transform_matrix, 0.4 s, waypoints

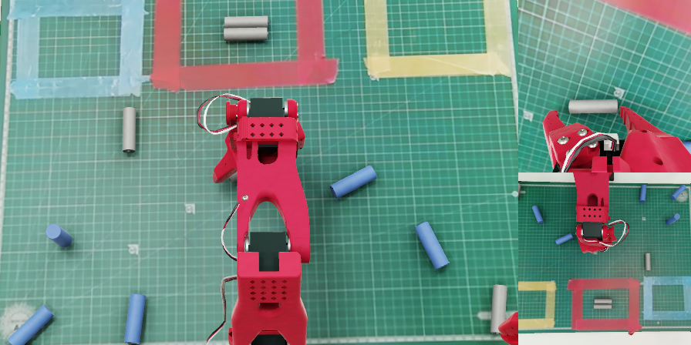R 232 9 23, 0 0 -100, 36 -93 0, 59. Camera -10 1 871, 26 1 -96, 0 -100 -1
matrix: 0.932 0.364 -0.004 0.232 0.364 -0.932 0.002 0.009 -0.003 -0.003 -1.000 0.023; gripper: 0.059

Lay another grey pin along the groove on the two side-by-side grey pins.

matrix: 0.932 0.364 -0.004 0.235 0.364 -0.932 0.002 0.011 -0.003 -0.003 -1.000 0.017
